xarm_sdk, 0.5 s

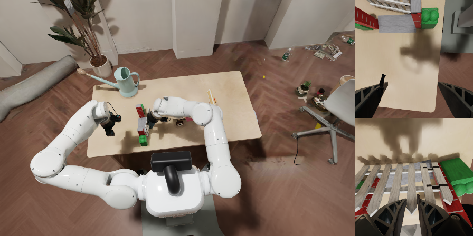R 463 163 127, 9 49 -87, -98 19 0, 14. L 387 345 230, 9 -1 -100, -99 -10 -9, 75. Camera -138 -21 1304, 46 -1 -89, -6 -100 -2
right.set_servo_cartesian([463.3, 162.6, 127.0, 179.9, 30.0, -101.1])
right.set_gripper_position(147)
left.set_servo_cartesian([387.1, 344.9, 230.0, -175.1, -1.3, -84.5])
left.set_gripper_position(778)

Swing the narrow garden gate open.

right.set_servo_cartesian([453.8, 141.9, 127.0, 180.0, 30.1, -121.2])
right.set_gripper_position(0)
left.set_servo_cartesian([387.0, 344.9, 229.9, -175.1, -1.3, -84.5])
left.set_gripper_position(784)
